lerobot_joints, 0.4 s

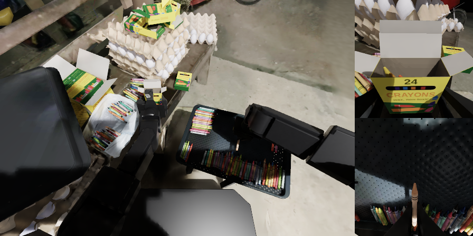R joints -31 34 63 -84 -75 -61 60, 478 -238 -5, -6 3 -100, -35 -94 -1, 6. L joints 10 0 -21 68 9 21 0, 634 124 56, 97 4 -24, 4 -100 0, 70. Torso joints 194. Base. Camera 219 24 596, 50 0 -86, 1 -100 1
{"right_j1.pos": -31.1, "right_j2.pos": 34.1, "right_j3.pos": 63.3, "right_j4.pos": -84.2, "right_j5.pos": -75.3, "right_j6.pos": -60.8, "right_j7.pos": 60.0, "right_grip.pos": 6, "left_j1.pos": 9.9, "left_j2.pos": -0.2, "left_j3.pos": -20.9, "left_j4.pos": 68.4, "left_j5.pos": 9.0, "left_j6.pos": 21.4, "left_j7.pos": -0.3, "left_grip.pos": 70, "t1.pos": 194.1, "forward.pos": 0.0, "left.pos": 0.0, "turn_left.pos": 0.0}

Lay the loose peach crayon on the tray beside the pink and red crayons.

{"right_j1.pos": -30.1, "right_j2.pos": 43.1, "right_j3.pos": 58.6, "right_j4.pos": -81.4, "right_j5.pos": -79.4, "right_j6.pos": -46.5, "right_j7.pos": 60.3, "right_grip.pos": 2, "left_j1.pos": 9.9, "left_j2.pos": -0.2, "left_j3.pos": -20.9, "left_j4.pos": 68.4, "left_j5.pos": 9.0, "left_j6.pos": 21.4, "left_j7.pos": -0.3, "left_grip.pos": 64, "t1.pos": 194.1, "forward.pos": 0.0, "left.pos": 0.0, "turn_left.pos": 0.0}
